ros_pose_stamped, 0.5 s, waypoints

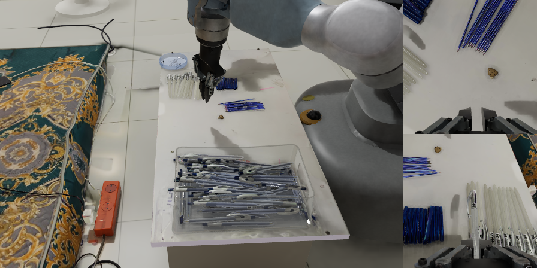R 454 -130 50, 15 64 -76, 98 -1 18, 8. L 437 97 71, 8 -12 -99, -63 76 -14, 13. Camera 384 906 609, 6 -77 -63, -100 -7 -1
right_pose: {position: {x: 0.4541, y: -0.1298, z: 0.0498}, orientation: {x: -0.645, y: -0.680, z: -0.300, w: 0.176}}
right_gripper: {position: 0.0078}
left_pose: {position: {x: 0.4374, y: 0.0973, z: 0.0708}, orientation: {x: -0.337, y: 0.939, z: -0.069, w: 0.019}}
left_gripper: {position: 0.0133}

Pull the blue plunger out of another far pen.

right_pose: {position: {x: 0.4362, y: -0.0852, z: 0.0390}, orientation: {x: -0.614, y: -0.692, z: -0.315, w: 0.214}}
right_gripper: {position: 0.0020}
left_pose: {position: {x: 0.4472, y: 0.1388, z: 0.0705}, orientation: {x: -0.240, y: 0.969, z: -0.050, w: 0.011}}
left_gripper: {position: 0.0131}
